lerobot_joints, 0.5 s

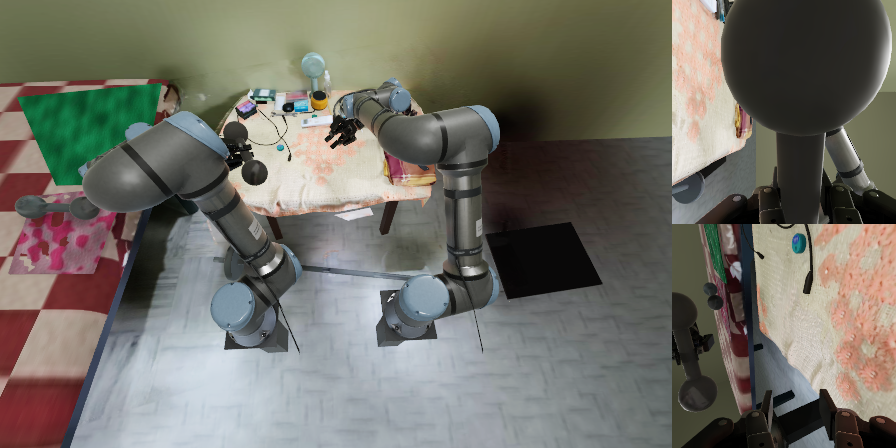R joints -79 -133 -73 -94 149 -25, 631 -26 616, -41 79 -45, 7 -46 -88, 44. L joints -45 -113 -100 -142 33 85, 510 250 716, 21 -98 -5, 1 -5 100, 32. Camera -199 -15 1469, 48 -2 -88, -5 -100 -1
{"right_j1.pos": -78.9, "right_j2.pos": -133.3, "right_j3.pos": -72.7, "right_j4.pos": -93.6, "right_j5.pos": 149.2, "right_j6.pos": -24.7, "right_grip.pos": 50, "left_j1.pos": -45.3, "left_j2.pos": -113.0, "left_j3.pos": -99.5, "left_j4.pos": -142.4, "left_j5.pos": 32.7, "left_j6.pos": 85.3, "left_grip.pos": 37}

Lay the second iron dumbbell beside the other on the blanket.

{"right_j1.pos": -78.9, "right_j2.pos": -133.3, "right_j3.pos": -72.7, "right_j4.pos": -93.6, "right_j5.pos": 149.2, "right_j6.pos": -24.7, "right_grip.pos": 51, "left_j1.pos": -39.8, "left_j2.pos": -111.2, "left_j3.pos": -101.2, "left_j4.pos": -142.9, "left_j5.pos": 34.6, "left_j6.pos": 85.5, "left_grip.pos": 0}
